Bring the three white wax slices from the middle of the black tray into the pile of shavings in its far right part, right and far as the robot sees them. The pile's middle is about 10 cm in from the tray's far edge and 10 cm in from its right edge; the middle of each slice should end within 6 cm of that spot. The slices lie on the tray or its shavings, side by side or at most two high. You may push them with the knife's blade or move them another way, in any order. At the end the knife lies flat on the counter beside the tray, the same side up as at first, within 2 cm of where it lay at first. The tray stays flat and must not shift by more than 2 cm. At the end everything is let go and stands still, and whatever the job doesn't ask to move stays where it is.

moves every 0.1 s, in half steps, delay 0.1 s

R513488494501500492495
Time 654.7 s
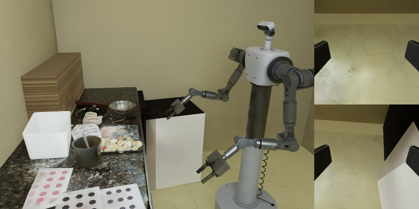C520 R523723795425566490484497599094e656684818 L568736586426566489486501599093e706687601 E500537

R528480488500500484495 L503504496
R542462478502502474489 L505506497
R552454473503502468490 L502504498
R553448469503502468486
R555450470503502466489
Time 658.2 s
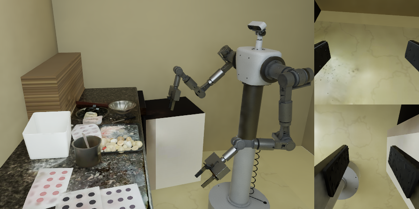C520 R529694766480598495474500597048e596668794 L565736575427566481476501597093e701687604 E500537

B518494516
B518494516
B518494516
B519494516
B519494516
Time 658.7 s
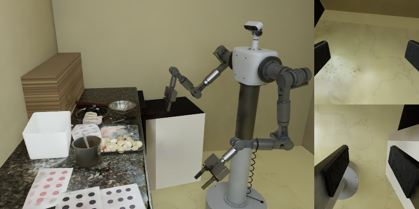C520 R522694761480598494471500596048e587668791 L564736571428566478472501596093e699687605 E500537

B519494516
B519494516
B518494516
B518494516
B518494516
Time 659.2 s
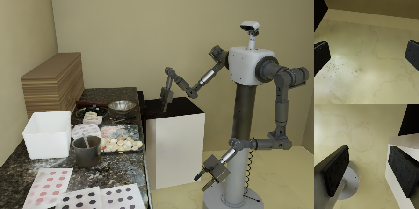C520 R513694754481598493467500594048e577668787 L564736566429566475468501595093e696687606 E500537

B518494516
B519494516
B519494516
B519494516
B519494516
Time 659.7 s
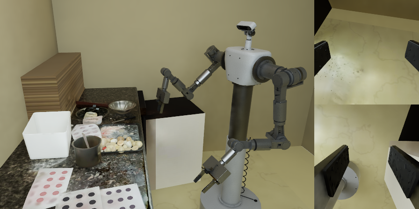C520 R506694748481598493464500593048e568668783 L563736562430566473465501594093e694687607 E500537

B518494516
B518494516
B518494516
B518494516
B518494516
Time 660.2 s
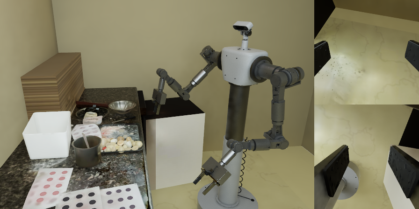C520 R498694742481598492460500592048e560668779 L563736558431566470461501592093e692687608 E500537

B518494516
B518494516
B518494516
B519494516
B519494516
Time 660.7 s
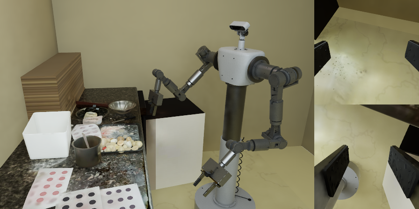C520 R491694735482598491457500590048e551668775 L562736554432566467458501591093e690687609 E500537

B519494516
B518494516
B518494517
B518494516
B518494516
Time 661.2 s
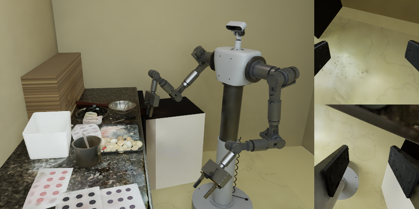C520 R485694729482598491453500589048e543668771 L563736550433566465454501589093e688687610 E500537

B519494516
B519494516
B519494517
B519494516
B518495516
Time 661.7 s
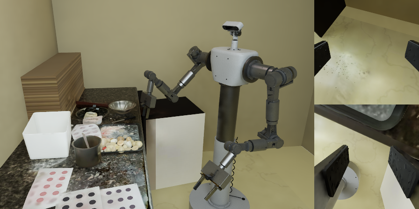C520 R478694722482598490450500587048e535668766 L562736547435566462451501587093e686687611 E500537

B518495516
B518495516
B519495517
B519495517
B519495516
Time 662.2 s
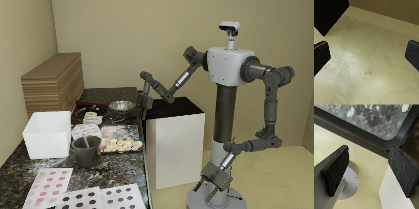C520 R472694714483598489447500585048e527668761 L563736543436566460448501585093e683687611 E500537

B519495516
B519495516
B519495516
B519495516
B519495516
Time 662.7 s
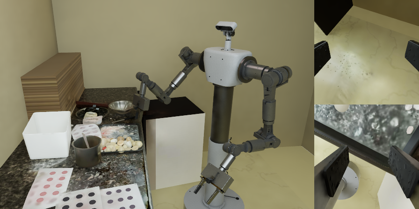C520 R465694706483598488443500582048e518668755 L563736538438566457444501583093e681687612 E500537

B519495516
B519495516
B519495516
B519495516
B519495516
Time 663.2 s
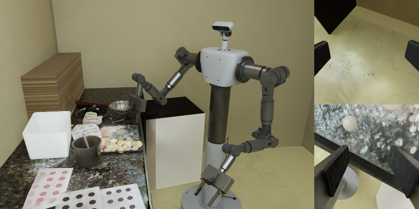C520 R460694699484598488441500580048e511668749 L564736534440566455441501581093e679687612 E500537

B518495516
B518495516
B518495516
B519495517
B519495516
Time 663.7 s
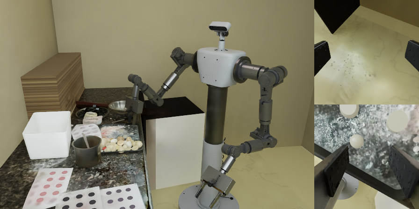C520 R454694690484598487437500578048e503668743 L564736530441566453438501578093e676687613 E500537

B519495516
B514496512
B509498508
B505499504
hold
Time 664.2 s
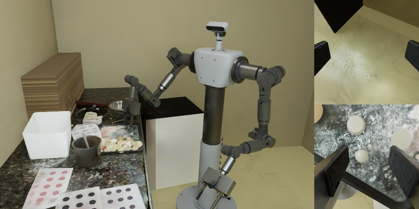C520 R450694685484598487435500576048e499668738 L565736528443566451436501577093e675687613 E500537

hold
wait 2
R507518501504502495500e508502494
R523554504514502483500e518500479
R539580506522500474500e527498468
R536566507518498479500e522498474
